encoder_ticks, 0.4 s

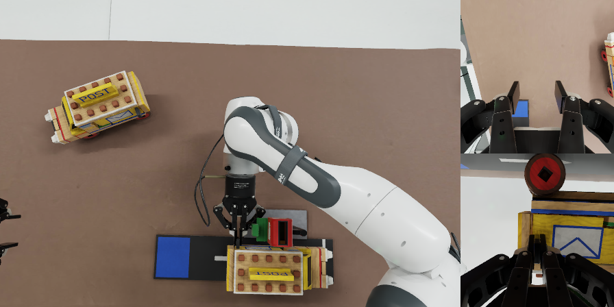R joints 6 57 34 -69 20 60 45, 352 -26 115, -97 3 -25, -2 -100 -4, 9. L joints 7 -32 -8 -132 -4 102 -85, 392 410 291, 0 0 -100, 100 -1 0, 48. Camera 450 10 878, 15 -2 -99, 0 -100 2
2120,2700,2440,1267,2275,2735,2557,9,2128,1687,1955,544,1997,3205,1080,48

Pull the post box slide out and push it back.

2122,2704,2437,1278,2273,2734,2562,23,2128,1687,1955,544,1997,3205,1080,49
